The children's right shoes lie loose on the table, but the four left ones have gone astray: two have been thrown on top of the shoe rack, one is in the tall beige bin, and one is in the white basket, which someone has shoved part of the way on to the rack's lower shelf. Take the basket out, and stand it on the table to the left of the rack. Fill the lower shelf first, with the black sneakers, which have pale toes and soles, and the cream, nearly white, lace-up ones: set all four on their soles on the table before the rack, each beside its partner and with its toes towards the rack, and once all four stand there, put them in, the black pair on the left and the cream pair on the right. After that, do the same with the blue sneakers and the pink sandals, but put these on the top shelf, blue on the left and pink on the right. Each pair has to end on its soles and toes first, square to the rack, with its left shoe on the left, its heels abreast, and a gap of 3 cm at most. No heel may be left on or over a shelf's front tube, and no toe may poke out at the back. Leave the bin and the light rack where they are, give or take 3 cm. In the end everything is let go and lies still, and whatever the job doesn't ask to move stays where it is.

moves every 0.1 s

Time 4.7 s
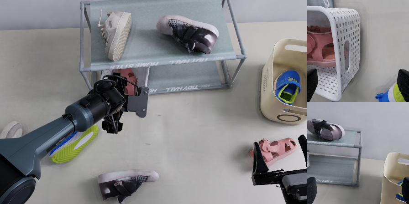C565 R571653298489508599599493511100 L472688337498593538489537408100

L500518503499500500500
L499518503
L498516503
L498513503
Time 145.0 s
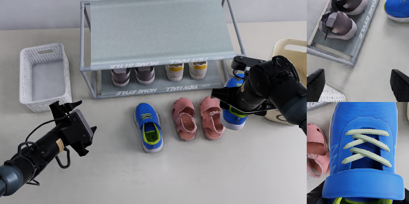C565 R553668325501599514598502479060 L450685328534558574543560433082

R465508498498499504490 L490502493495489496500
R459509499498498504490 L489502492494488495500
R467504501500498504490 L492502494495491496500
R465501502500498505490 L492502493495490496500
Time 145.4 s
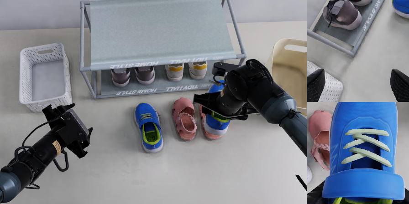C565 R543672323499599510598503482060 L446685326528559576554555437082

R461501503500498505490 L490501492495489496500
R456502503499497505490 L488502491494488495500
R465500502500498504490 L491502493495491496500
R464499502500498505490 L491502493495491496500
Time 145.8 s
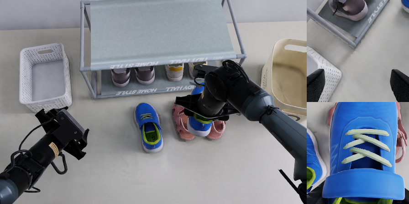C565 R531675323496600508599505487060 L443685324522561576564550441082

R461498501500498505490 L489501493495489496500
R455499501500497505490 L487501491494487495500
R465498501500498504490 L491502493495491496500
R464496500501497504490 L492502492495491496500
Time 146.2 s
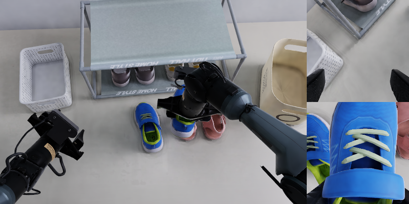C565 R519676323493600507599507491060 L439684322515564576573544448082

R461495499501497505490 L491502491495490495500
R456495498501496505490 L488502490494488495500
R466495498501497504490 L490502492495491496500
R465495497501497504490 L490502492495490496500
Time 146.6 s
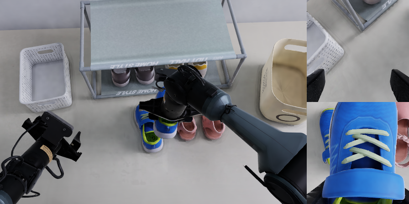C565 R507677322490599508599510496060 L436685319510566574580538454082

R462495496502497504490 L489500492495489495500
R457495495502496504490 L486500491495487495500
R467494496502497503490 L489499493496490496500
R466496496502496502490 L489498494496490496500
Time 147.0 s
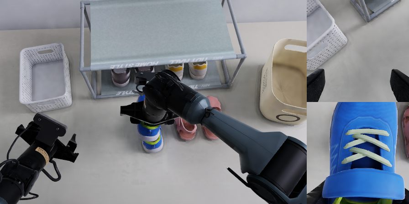C565 R495678321487599509599512502060 L432685316505570572587533462082

R464497496503496502490 L488497493496489495500
R459499497505495502490 L487496493496487494500
R470497499504496502490 L490496495497490496500
R471504498504496500490 L495496499498495498500
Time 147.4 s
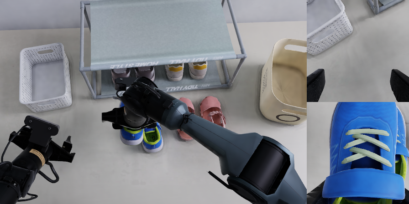C565 R484680319486598511599513508060 L429685314500573569592526472082

R470510498505495499490 L498496502
R467516498506495498490 L499496503
R476510500504497499490 L499496503
R483515500504497498490 L499496503
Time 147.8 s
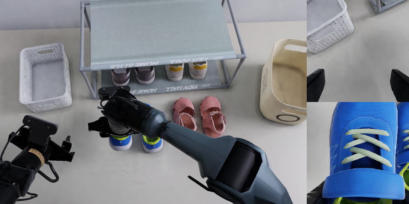C565 R475687317490599513599508514060 L428685314500573568593525474082

R487521502504497497490 L499497502
R489527504505497496490
R490521504504497498490
R493517505504498500490
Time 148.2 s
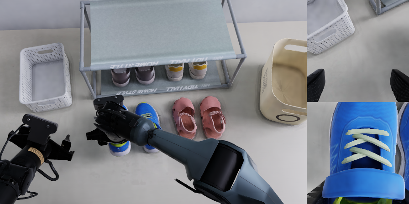C565 R473698316496599515598502519060 L428684314500573568593526473082

R495512506503499501490
R497512507
R499513506
R500511505502500500490
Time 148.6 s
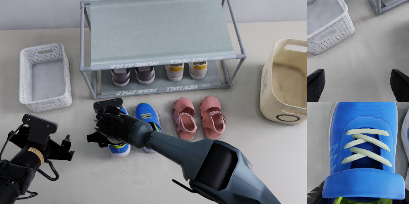C565 R473703316496599516598501520060 L428684314499573568593526473082

R499508505
R499505505
R498504504
R499504504501500500490
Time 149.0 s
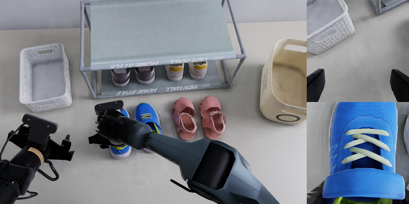C565 R473707317496599516598500520060 L428684314499573568593526473082

R499505504
R499502504
R498498504
R498498504
R498498504
R498498504
R498498504
R498498504
R498498504
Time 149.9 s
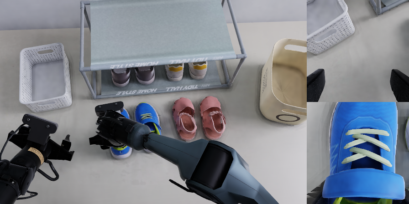C565 R473708317497599517598499520060 L428684314499573568593526473082

R498498503
R499498503
R499498503
R499498502
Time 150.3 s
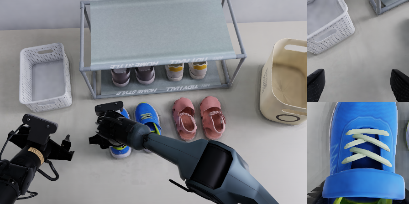C565 R473708317497598517598500520060 L428684314499573568593526473082

R500498502
hold
hold
hold
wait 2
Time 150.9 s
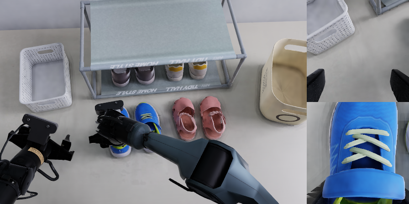C565 R473708318496598517598500519060 L428684314499573568593526473082

R500499499500500500523
R500499499500500500523
R501499499500500500519
hold
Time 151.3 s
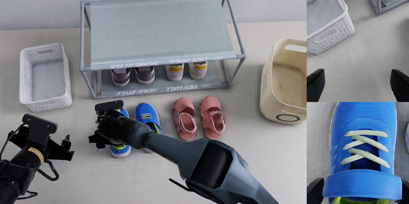C565 R473708318496598517598500519081 L428684314499573568593526473082

hold
hold
hold
R502487497
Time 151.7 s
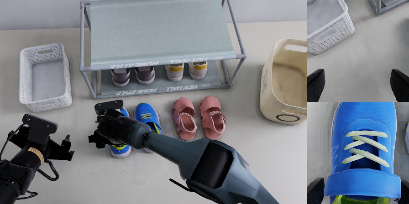C565 R472707318496598518598501519081 L428684314499573568593526473082

R503473495
R506462494501500499500 L506499501498499498500
R508457494 L512498502497498496500
R508456494502500500500 L515498502495497494500
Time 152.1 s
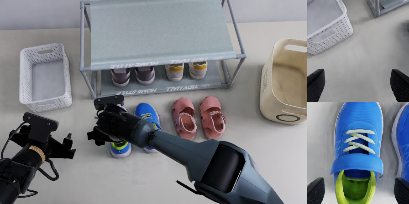C565 R474695317496598519598501519081 L430683315500574568594523475082

R519463497504501501500 L517500501495496495500
R529471500507502501500 L519500501494496495500
R535480502507503501500 L518501501494495495500
R538489505508503501500 L518500501495496495500
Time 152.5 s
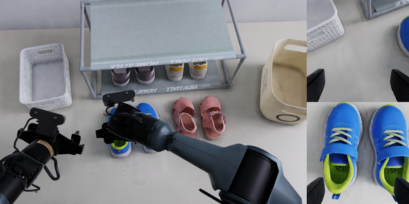C565 R484685316496597525598500518081 L436682315502577563596516478082

R540494508508504501500 L520501500495496495500
R541497509509504502500 L520501500495495496500
R542499509509504502500 L521501499495495497500
R542501509509503502500 L521501499495495497500
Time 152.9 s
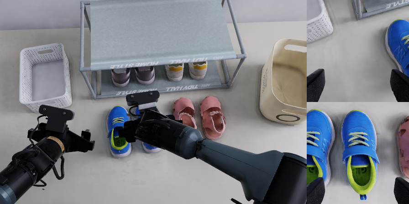C565 R498683317496594535599498515081 L443682315503580560598509483082

R542503508508503502500 L522501499495494497500
R528503506506502502500 L515502499497496498500
R527508506506502502500 L516502499497495499500
R529512506506502502500 L519503498497495499500
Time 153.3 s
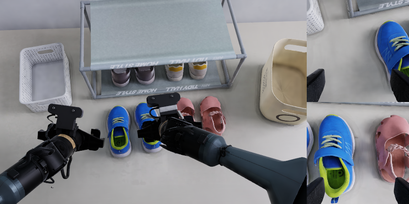C565 R510684319496591542599498513081 L449682315503582557599505488082

R536517507507503502500 L523503498497494498500
R526512506505502501500 L516502499498496499500
R522518505503501502500 L517503498498495499500
R521524505502500502500 L521505497497494499500
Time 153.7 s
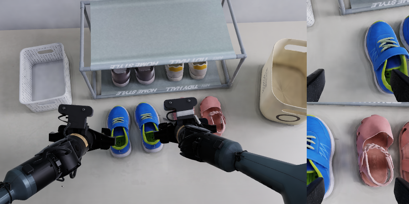C565 R520689320496588547599498511081 L456682315502584554600502494082

R525532504502500502500 L525506496497492499500
R518524503 L517505497498494500500
R508514502 L520509496499493500500
R501508501 L523512495498493500500
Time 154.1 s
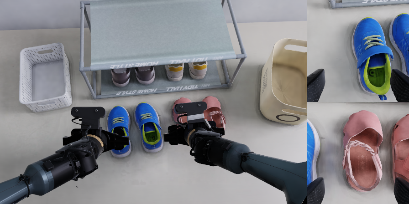C565 R525695321494586550599500511081 L464685313500585552600499501082

R501507499 L524512494498492500500
R502507499 L518514494499493501500
R502507499 L512514495499494501500
R502507498 L508514496500495502500
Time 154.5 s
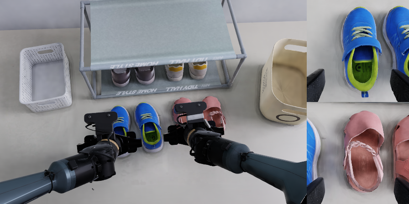C565 R525695321494587550599500511081 L471689311497587550600498509082

R502506499 L506511496500496502500
R501504499 L505509497500497502500
R501502499 L504508497
L504508498500498502500
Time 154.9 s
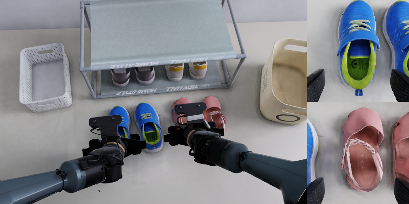C565 R525696321495587549599500511081 L473692310495587549599499513082

L504507498
L504507498500499502500
L502505498
L500503499
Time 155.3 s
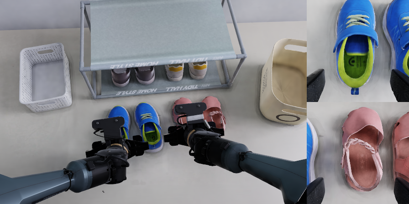C565 R525696321495587549599500511081 L474694309493587548599499515082

hold
hold
hold
R500512505 L498511502501502502500
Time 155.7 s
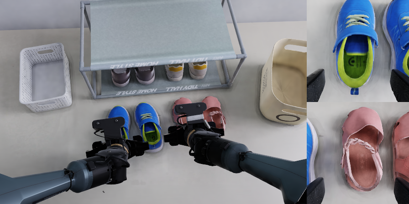C565 R525697321495587549599500511081 L474695310493587548599499515082

R499521509 L496519505501503502500
R500526511 L495524505501504501500
R500520510 L495520504500503501500
R499515508 L495518504
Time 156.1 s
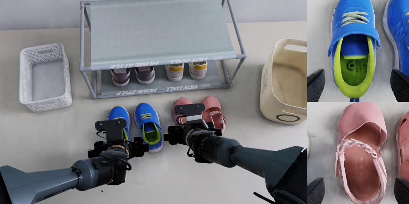C565 R525704324495587548599500510081 L474700311494586550599500511082

R499512507 L495516504
R499510506 L495516503
R499508506 L495514502
R499506506 L495512502
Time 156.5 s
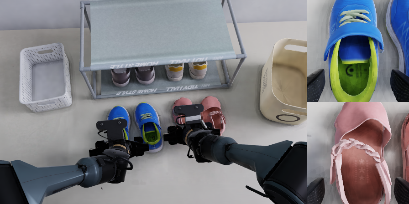C565 R525708325495587548599500510081 L474704313494586550599500511082

R499506506 L495512502
R499506506 L495512502
R498505506 L495512501
R498503506 L495509500
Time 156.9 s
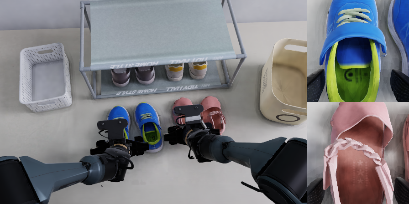C565 R526710326495588548599500511081 L474707314494586550599500511082

R498500505 L495506499
R498498504 L495504498
R497498504 L495503497
R497498504 L495503497
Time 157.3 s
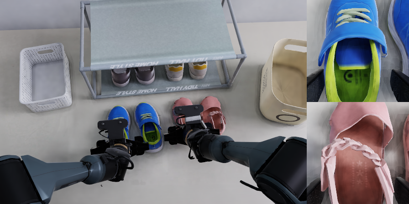C565 R526711326495588548599500510081 L474708314494586550599500511082

R497498504 L494504497
R497497504 L495503498
R498498503 L497501499
R500499502
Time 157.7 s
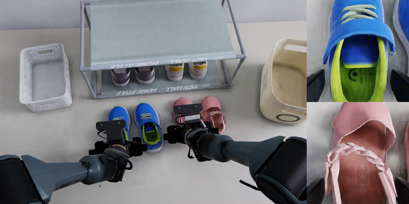C565 R525710327494587549599501511081 L473708314494587549599501511082

hold
hold
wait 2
R500500500501501500460 L500500500500500500460
R500500500501501500460 L500500500500500500460
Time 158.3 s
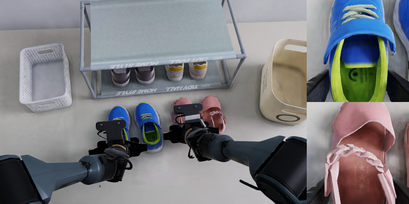C565 R525710327494587549599501511062 L473709314494587549599501511062

R500500500500501500460 L500500500500500500460
R500500499500500499460 L500500500500500500460
R500500499500500499460 L500500500500500500460
R500500499500500500460 L500500500500500500460
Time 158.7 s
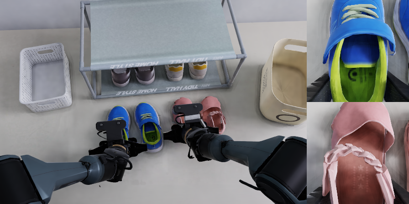C565 R525710327494587549599500510056 L473709314494587549599501511056

hold
R500489498 L501479498
R500478497 L501458496
R500466496 L501439496502500500490
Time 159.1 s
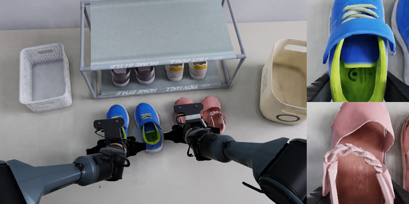C565 R526708326495587548599500510056 L472702313493587549599501512056

R499457497 L503429498504501500490
R497445496503500501490 L505425500505502500490
R496436495506500501490 L505424502505503501490
R495430495507500502490 L504425508505503501490
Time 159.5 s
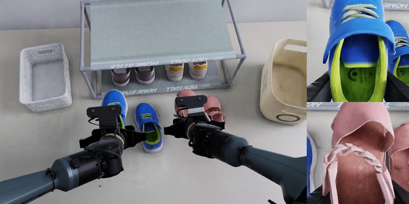C565 R525691325496586551600499509055 L473678314494584554599500511056

R495428496507499502490 L503426512505503501490
R495428502507499502490 L501434527505503500490
R496429507507499502490 L499442540504503500490
R496442516505499502490 L497458546503502501490
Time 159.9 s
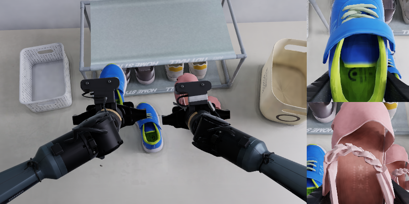C565 R523669326496582557600499509055 L474658323495582558600500509056

R495455522504499502490 L499472545502502501490
R496463528504500502490 L499481543
R497476522503500501490 L500486531
R497483527 L500487532501502500490
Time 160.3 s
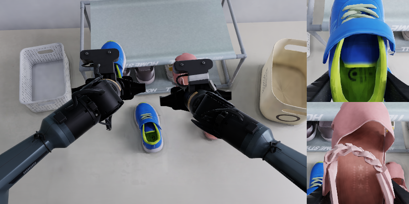C565 R522658334495580560600500509055 L473654336494582557600502508056

R496486533502500500490 L500487537502502499490
R495484540 L499487543502502499490
R496487531 L500488533502502499490
R496489532 L500489534503503499490
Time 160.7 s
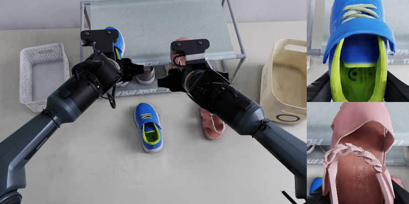C565 R521654344495580560600499509055 L472653348493582557600503508056

R496490535502500501490 L500490538503503499490
R495489542503500501490 L498490545503503498490
R497491532 L500490535503502498490
R497493533 L500493535503502498490
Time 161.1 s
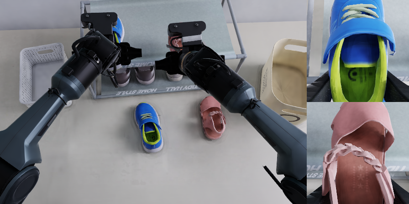C565 R520653356496579561600499509055 L471653360494582557600503506056

R497494536 L499496538503503498490
R497494543502500502490 L497497543502503498490
R499494533 L498497533502502499490
R499499533 L500505527499502498490
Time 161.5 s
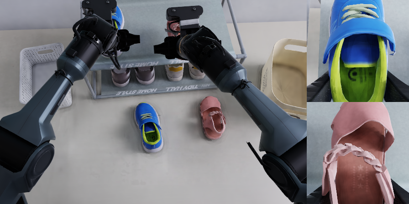C565 R519653367495579561600500508055 L469656371495583556600502505056

R498502534 L501513524496502498490
R498504536 L502517524495502498490
R499503530 L501514519496501499490
R500504522500499501490 L502503511
